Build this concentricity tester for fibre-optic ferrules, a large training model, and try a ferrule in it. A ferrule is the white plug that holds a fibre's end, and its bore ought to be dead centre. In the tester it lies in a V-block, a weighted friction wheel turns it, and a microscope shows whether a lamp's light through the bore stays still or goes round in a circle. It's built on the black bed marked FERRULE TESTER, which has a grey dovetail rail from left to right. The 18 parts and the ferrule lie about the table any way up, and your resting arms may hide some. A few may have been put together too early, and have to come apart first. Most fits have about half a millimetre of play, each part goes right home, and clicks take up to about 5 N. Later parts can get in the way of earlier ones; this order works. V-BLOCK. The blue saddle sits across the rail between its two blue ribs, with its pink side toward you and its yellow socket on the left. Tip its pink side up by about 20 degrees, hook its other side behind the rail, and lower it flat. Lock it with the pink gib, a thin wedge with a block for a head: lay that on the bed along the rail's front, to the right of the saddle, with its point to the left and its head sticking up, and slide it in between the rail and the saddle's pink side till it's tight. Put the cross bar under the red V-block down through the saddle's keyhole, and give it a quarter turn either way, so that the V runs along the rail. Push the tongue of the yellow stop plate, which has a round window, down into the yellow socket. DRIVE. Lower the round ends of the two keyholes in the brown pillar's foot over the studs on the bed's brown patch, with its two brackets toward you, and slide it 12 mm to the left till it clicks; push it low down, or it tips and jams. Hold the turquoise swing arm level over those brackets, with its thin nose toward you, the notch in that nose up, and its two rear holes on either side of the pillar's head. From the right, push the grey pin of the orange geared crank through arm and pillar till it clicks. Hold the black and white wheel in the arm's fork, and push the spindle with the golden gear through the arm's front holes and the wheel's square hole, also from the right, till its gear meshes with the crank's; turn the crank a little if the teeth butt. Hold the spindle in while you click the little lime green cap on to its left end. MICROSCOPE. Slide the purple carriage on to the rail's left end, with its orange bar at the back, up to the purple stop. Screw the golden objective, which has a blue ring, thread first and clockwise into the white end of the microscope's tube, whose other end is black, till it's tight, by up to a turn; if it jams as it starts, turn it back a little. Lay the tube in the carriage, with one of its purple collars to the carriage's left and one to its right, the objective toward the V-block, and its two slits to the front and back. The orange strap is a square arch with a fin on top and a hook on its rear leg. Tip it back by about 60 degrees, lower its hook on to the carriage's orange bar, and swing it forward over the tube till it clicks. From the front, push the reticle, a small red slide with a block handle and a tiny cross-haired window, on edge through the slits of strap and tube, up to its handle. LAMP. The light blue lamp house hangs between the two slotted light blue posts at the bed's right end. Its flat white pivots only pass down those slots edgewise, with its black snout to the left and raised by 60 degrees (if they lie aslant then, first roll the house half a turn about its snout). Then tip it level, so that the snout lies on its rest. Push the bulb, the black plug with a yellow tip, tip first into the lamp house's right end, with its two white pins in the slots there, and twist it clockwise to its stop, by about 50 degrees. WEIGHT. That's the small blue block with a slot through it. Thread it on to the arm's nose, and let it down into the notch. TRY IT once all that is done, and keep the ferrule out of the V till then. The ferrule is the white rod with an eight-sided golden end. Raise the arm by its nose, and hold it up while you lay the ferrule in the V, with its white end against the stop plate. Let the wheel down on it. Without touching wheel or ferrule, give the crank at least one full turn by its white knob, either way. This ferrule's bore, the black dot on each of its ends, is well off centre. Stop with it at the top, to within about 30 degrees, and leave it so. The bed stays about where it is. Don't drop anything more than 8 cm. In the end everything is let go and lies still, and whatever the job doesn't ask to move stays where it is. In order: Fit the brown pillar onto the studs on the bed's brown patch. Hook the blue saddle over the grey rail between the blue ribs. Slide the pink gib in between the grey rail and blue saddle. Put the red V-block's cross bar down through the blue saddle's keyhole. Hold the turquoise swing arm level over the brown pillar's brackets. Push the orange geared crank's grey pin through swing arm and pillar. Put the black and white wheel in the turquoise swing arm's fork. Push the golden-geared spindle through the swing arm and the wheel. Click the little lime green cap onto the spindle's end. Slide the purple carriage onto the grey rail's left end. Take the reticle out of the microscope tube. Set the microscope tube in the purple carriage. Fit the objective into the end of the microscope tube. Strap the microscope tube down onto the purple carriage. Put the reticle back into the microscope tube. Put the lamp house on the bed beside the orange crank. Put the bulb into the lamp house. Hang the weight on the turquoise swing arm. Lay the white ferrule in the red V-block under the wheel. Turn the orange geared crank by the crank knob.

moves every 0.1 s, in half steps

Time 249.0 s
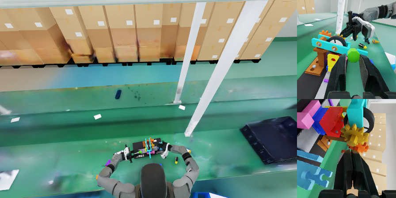C549 R514757346412533534468406511000e572725295 L485748328595506532532483407019e434718280

L481484540482474465490
L486486535480476465490
L484488534480476465490
L486492531481476463490e508538481
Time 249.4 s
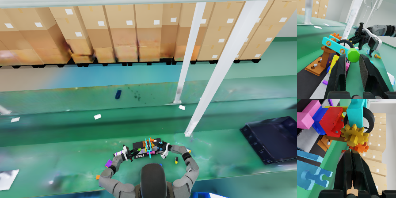C549 R514757346412533534468406511000e572725295 L483748333589494545540463416019e436722279

L487494529482478461490e511542479
L488490527484480462490
L491488529486482463490
L494496524483482459490
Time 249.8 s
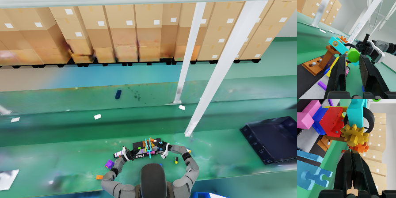C549 R514757346412533534468406511000e572725295 L482750336581482556538444427019e438729276

L498504521483482459490e525544484
L499508518483484459490e529548479
L502506517487484461490
L500498516494490477490
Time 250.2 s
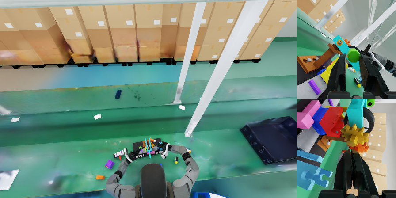C549 R514757346412533534468406511000e572725295 L484754338570472566530427438019e444737274

L501498510495492479490
L501500507496492482490
L506500506496492482490e524524485
L502500508499494490490e520522488
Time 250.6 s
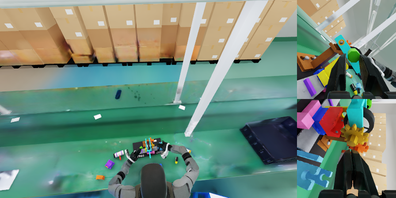C549 R514757346412533534468406511000e572725295 L485756339564468570524422443019e447740273

L503498511
L501496514
L505498512
L506496510
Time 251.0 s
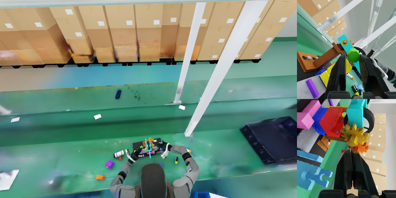C549 R514757346412533534468406511000e572725295 L485757340563469571525421444019e449742273

L505494507e517512498
L503492504e514512494
L499490502
L496490503
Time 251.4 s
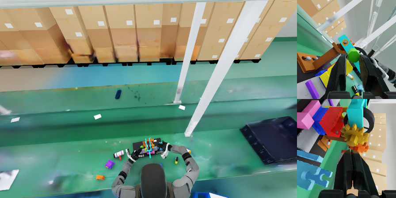C549 R514757346412533534468406511000e572725295 L486757341563468571525422443019e451743272

L501492503
L502492501
L502494501
L500494500
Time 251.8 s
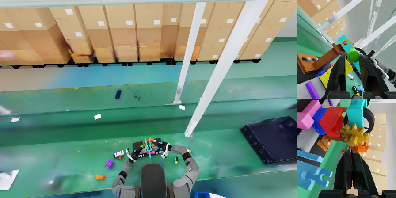C549 R514757346412533534468406511000e572725295 L486757341563468571525422443019e451743272

L502496501
L502496501
hold
hold
